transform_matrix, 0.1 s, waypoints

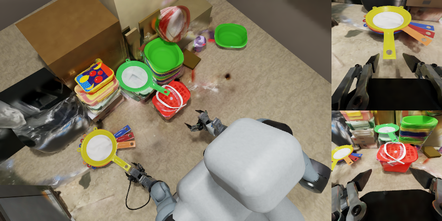R 306 -200 235, 82 13 -56, 15 -99 -1, 101. L 338 258 77, 78 20 -60, 27 -96 1, 65. Camera 107 162 1449, 25 -22 -94, -66 -75 0
right matrix: 0.550 0.149 0.822 0.306 0.076 -0.989 0.129 -0.200 0.832 -0.009 -0.555 0.235; gripper: 0.101
left matrix: 0.573 0.265 0.775 0.338 0.170 -0.964 0.204 0.258 0.802 0.014 -0.598 0.077; gripper: 0.065

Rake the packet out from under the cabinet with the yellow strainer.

left matrix: 0.567 0.271 0.778 0.357 0.173 -0.962 0.210 0.265 0.805 0.015 -0.593 0.051; gripper: 0.051
